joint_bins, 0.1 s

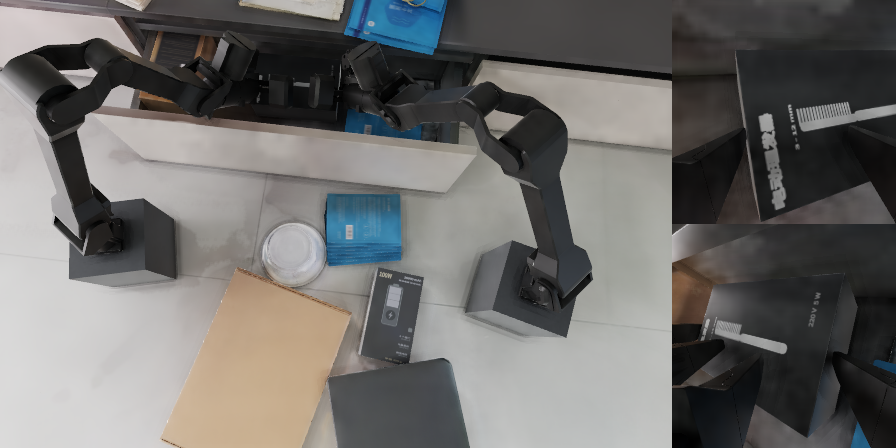R joints -28 135 78 16 -5 38, 377 25 140, 45 61 -65, 34 -79 -51, 52. L joints 41 116 49 18 -4 -28, 373 163 136, 58 -32 -75, -18 -95 26, 79. Camera -114 -33 970, 23 2 -97, 11 -99 1

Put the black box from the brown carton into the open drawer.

128 128 128 128 128 128 150 128 128 128 128 128 128 229
